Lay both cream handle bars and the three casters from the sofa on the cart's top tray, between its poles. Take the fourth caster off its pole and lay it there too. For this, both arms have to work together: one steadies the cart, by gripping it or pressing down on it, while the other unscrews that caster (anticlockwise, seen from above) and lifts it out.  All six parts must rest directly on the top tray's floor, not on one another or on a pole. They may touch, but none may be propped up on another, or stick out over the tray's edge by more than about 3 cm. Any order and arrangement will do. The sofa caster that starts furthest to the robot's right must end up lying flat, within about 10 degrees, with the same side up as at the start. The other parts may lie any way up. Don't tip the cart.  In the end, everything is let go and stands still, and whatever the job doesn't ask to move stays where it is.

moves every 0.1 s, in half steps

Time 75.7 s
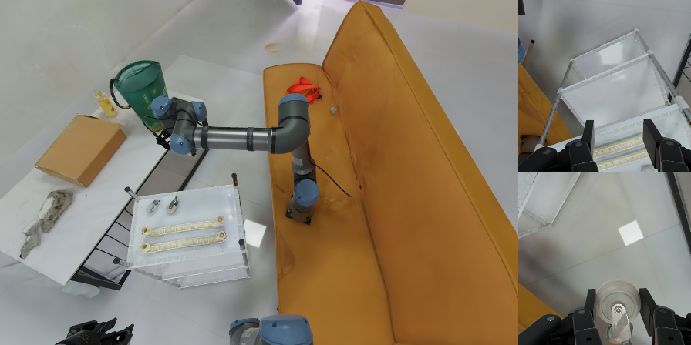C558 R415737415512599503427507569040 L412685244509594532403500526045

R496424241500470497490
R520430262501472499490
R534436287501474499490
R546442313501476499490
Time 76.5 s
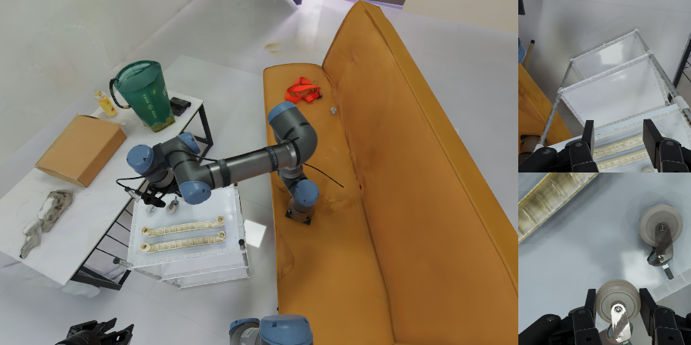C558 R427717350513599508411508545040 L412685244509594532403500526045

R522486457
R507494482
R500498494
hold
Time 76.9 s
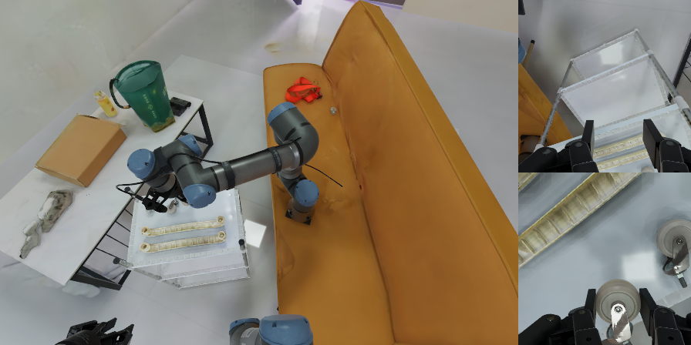C558 R429715346513599508411508544040 L412685244509594532403500526045

hold
hold
R500514500
R500524500
R500532500
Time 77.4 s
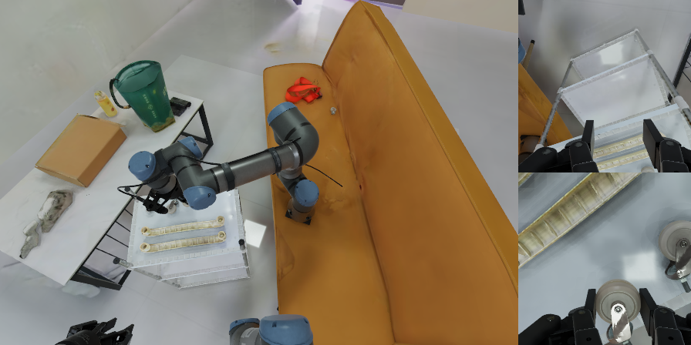C558 R429718346513599508411509544040 L412685244509594532403500526045

R500526500
R500528500
R500528500
R500528500
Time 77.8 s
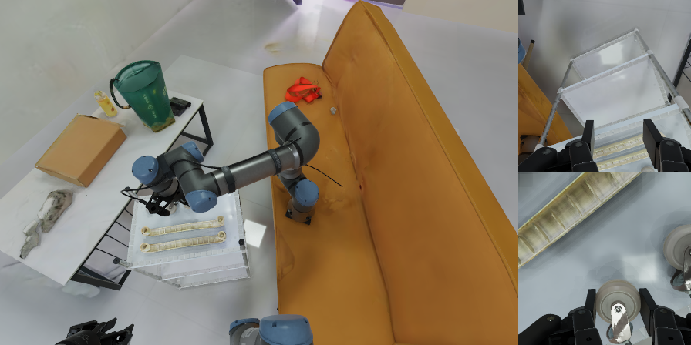C558 R429724346513599508411509544040 L412685244509594532403500526045

R500528500
R500522500
R500516500
R500506500500498500522
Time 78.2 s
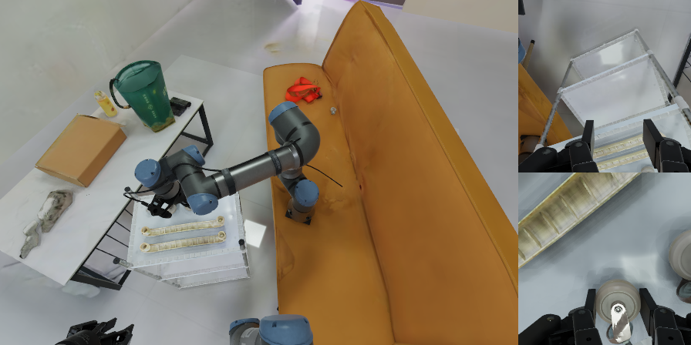C558 R429728346513599508411509544040 L412685244509594532403500526045

R500502500500498500522
R500500500500498500522
R499500501500500500515
R499490501
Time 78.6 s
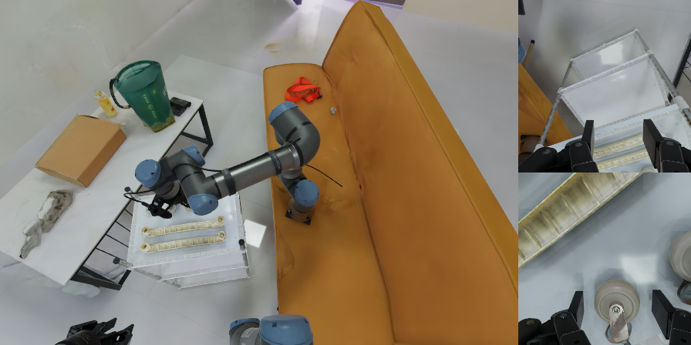C558 R429728346513599508410509544062 L412685244509594532403500526045

R499482501
R500474500
R500476500
R500476500
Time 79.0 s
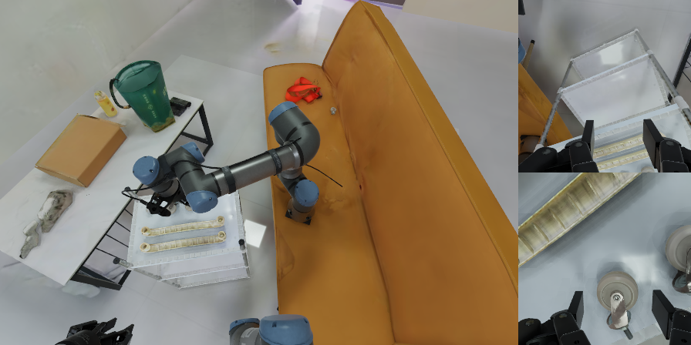C558 R429723346513599508410509544062 L412685244509594532403500526045

R497476500
R497476500
R499476499
R500476500
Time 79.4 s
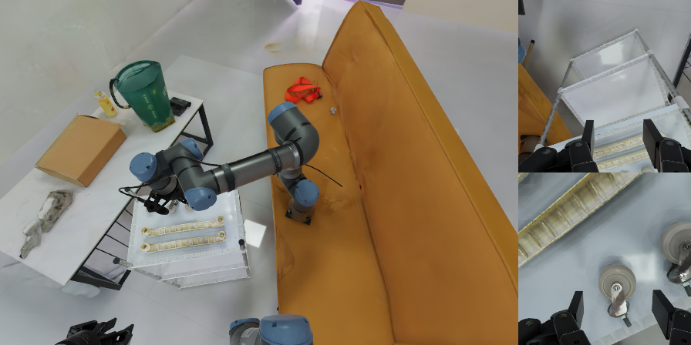C558 R429719346513599508410509544062 L412685244509594532403500526045

R500476500
R497476500
R497476500
R497484500
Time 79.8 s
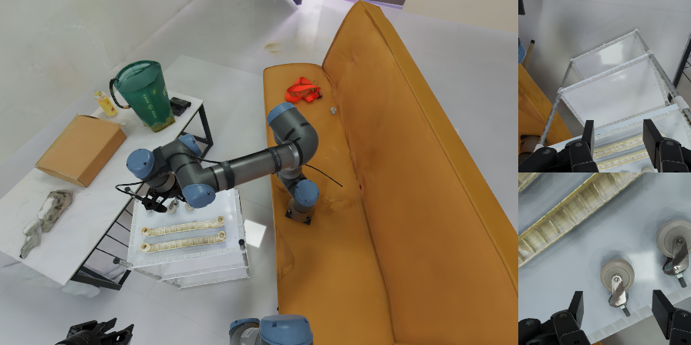C558 R429714346513599508410509544062 L412685244509594532403500526045

R500494500
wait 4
R494502506501502501500
R485508521500508503500
R468516544501518504500
